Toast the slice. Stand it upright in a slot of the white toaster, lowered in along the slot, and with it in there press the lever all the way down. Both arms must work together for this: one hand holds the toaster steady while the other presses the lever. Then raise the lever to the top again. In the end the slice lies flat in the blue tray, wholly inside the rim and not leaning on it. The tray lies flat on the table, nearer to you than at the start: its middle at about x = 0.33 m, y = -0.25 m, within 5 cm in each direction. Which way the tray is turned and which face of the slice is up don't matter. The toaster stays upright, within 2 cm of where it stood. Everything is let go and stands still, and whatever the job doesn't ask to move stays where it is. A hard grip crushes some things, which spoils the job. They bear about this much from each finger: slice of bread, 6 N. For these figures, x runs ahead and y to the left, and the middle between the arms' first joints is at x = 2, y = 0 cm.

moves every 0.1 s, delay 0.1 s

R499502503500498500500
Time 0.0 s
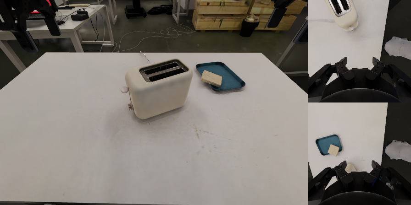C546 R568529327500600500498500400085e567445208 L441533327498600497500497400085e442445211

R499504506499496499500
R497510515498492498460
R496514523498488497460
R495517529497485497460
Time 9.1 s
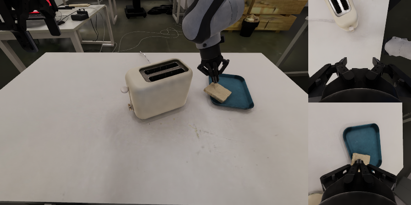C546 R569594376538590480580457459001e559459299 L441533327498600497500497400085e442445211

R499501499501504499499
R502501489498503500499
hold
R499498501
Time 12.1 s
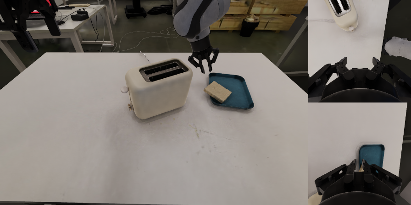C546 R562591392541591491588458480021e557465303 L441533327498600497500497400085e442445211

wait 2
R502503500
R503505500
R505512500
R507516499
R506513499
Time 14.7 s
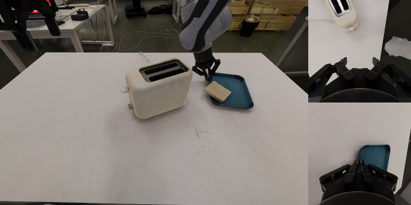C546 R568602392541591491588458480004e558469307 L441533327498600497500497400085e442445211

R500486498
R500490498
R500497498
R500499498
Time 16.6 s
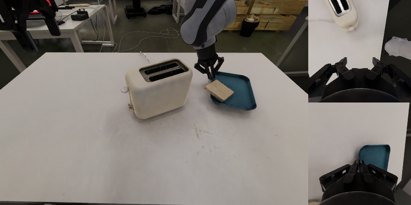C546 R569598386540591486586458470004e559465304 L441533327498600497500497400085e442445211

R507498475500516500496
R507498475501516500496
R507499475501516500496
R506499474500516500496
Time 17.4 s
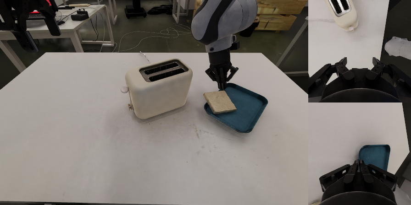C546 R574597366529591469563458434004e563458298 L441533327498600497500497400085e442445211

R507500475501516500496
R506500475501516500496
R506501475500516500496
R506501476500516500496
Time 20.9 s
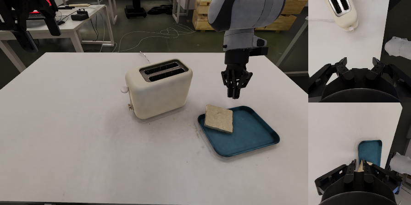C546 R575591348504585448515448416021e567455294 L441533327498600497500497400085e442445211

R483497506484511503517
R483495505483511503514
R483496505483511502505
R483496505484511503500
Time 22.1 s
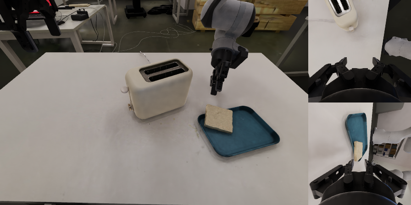C546 R559588352473549417497413450038e570481315 L441533327498600497500497400085e442445211

R495497501495503500500
R496498501496502501500
hold
hold
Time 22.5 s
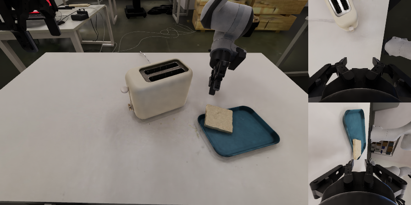C546 R557588352471544415496411455038e570484317 L441533327498600497500497400085e442445211

R501497500
R501498500
hold
hold
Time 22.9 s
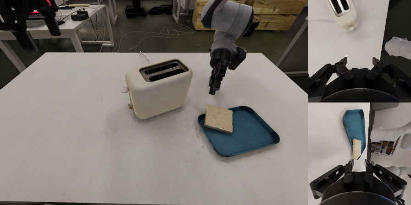C546 R558588352470544415496411455038e571484317 L441533327498600497500497400085e442445211

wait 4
R499502498
R498505496
R496512491
R495517488
R494519485
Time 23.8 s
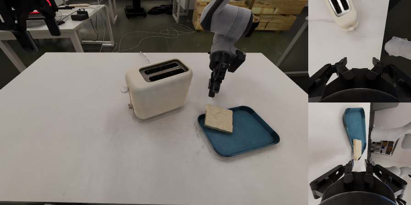C546 R557591350471544415496411455038e571484317 L441533327498600497500497400085e442445211

R494519485
R494514486
R494509486501499500500
R495503487
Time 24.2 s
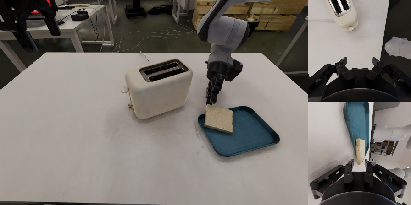C546 R555598343471543415497411456038e569484317 L441533327498600497500497400085e442445211

R496500487
R498498490
R498497492
R499494496
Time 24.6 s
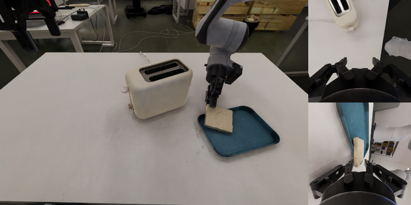C546 R553598339472544415497411455038e568480315 L441533327498600497500497400085e442445211

R499493498
R500491499501501500482
R500490497500501500482
R500492497500500500485
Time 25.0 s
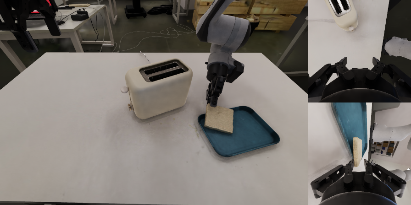C546 R553595338472544415497411455030e568478314 L441533327498600497500497400085e442445211

R500496499500500501495
hold
R500500500
R500501500500500500493
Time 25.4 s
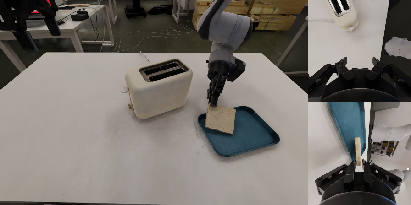C546 R553593338471544415497411455020e569477313 L441533327498600497500497400085e442445211

R500501500500500500493
R500501500500500500495
hold
hold
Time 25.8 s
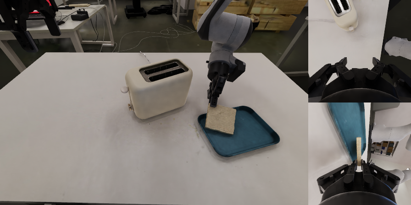C546 R553593338471544415497411455013e569477313 L441533327498600497500497400085e442445211

hold
R500498500
R500495500
R500488500 L501501500
R499481500 L502503501500499498500
R496474500504499500500 L505507502501498496470
R493470500506497500500 L506510504502497494470
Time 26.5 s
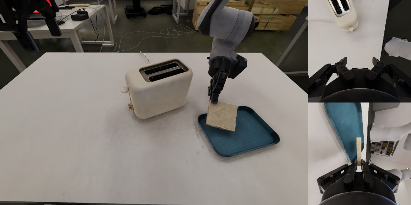C546 R553588338472545415498411454013e568473311 L442533327500600497501497400083e441445211

R489467499509496499500 L508512504502496493474
R488468499511495499500 L509512504502496492483
R490475499510496499500 L508510504502497494491
R491474499509495499500 L508511504502497494500
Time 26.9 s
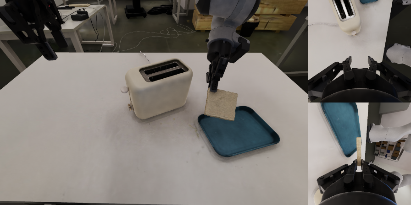C546 R548575339476556421500418442013e566461301 L445538328509600500506499400055e440444212

R490473501510494499500 L509511504502497493500
R488471500511494500500 L509512505502496492500
R488468499511495500500 L508512505502496492500
R490471500511495499500 L509512505502497492500
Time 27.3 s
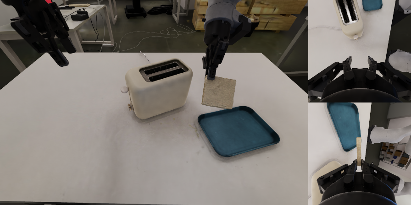C546 R543563340482567428505428431013e563452289 L448542330519598503512501401054e439444213

R490473501511495499500 L508512504502497493500
R487472500512494499500 L509513505502496493500
R486471500513494499500 L510513505502496492500
R489476500511495499500 L509512504502497493500
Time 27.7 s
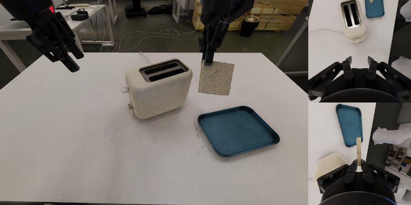C546 R538551342488579440511441420013e562445276 L452547331529595507518502402054e436443216

R485478501511495499500 L509513505502496492500
R481480503514494499500 L511514506503495490500
R485486502510495499500 L508511504502497493500
R483489499511495499500 L508512504502497493500
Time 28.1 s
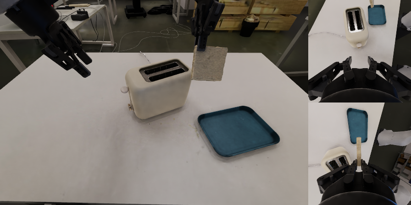C546 R530541343493588454518456412013e562441265 L456552333540591512524502403054e433442220

R480495505513494500500 L510512506502495491500
R468496506517492499500 L512519507503494489500
R465496502517492499500 L512521506503495490500
R482502503510496499500 L508509505503497494500
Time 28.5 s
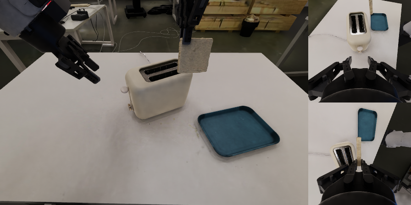C546 R519537345497596472527474407013e561439256 L460558335550585518531501405054e430441225

R488504503508497499500 L506507505502497495500
R486501505509496499500 L506507504502497494500e501497513
R478500504511495500500 L507510504502497494500e501497518
R488501498506498499500 L503508503501498497500
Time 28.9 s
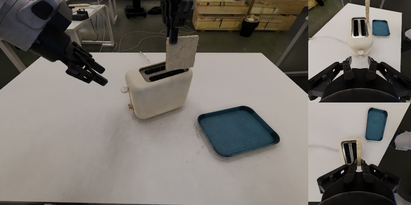C546 R511538347498599485534487407013e560438253 L463561336556579522536501407054e428440230

R495501502505499499500 L503503503501499497500
R493500503505498499500 L503503503501499497500
R489500502506497500500 L502505502501499498500
R493501500504498499500 L503504502501499499500
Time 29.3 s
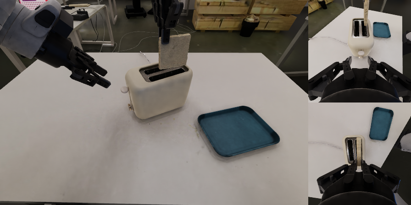C546 R506538348499600493537494407013e560438251 L464563337559577524538500407054e428439234

R496500501504499499500 L502503502501499498500
R496500501503499499500 L501503501
R495500500503499500500 L501503502500499499500
R496501500504499500500 L502502502500499498500
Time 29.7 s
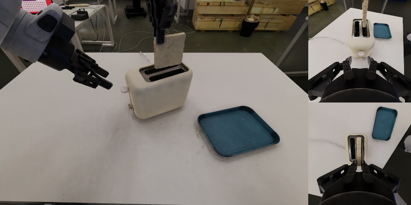C546 R503538348499600497539498408013e559438250 L465564337561575526539500408054e428439236

R497500501503499500500 L501502502
R498500499 L500502501
hold
hold
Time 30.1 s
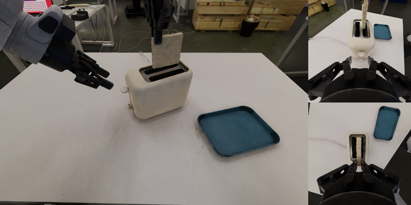C546 R502538348498600500540501408013e559438249 L465565337561574526540500408054e428439238

hold
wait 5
R501502499
R501503498
R501507496
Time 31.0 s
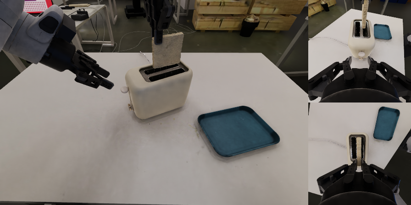C546 R502538348499600500540500408013e559438249 L465565338562574526540500408054e428439238

R500509495
R500514494
R500517495
R499522498
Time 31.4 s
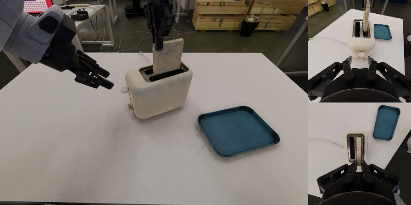C546 R503543346499600500540500408013e559438249 L465565338562574526540500408054e428439238

R499525500
R499525501
R500521501
R499514500
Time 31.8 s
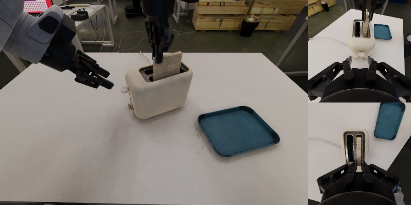C546 R503552346499600500540500408013e558438253 L465565338562574526540500408054e428439238

R499512500
R499510500
R500510501
R500509501
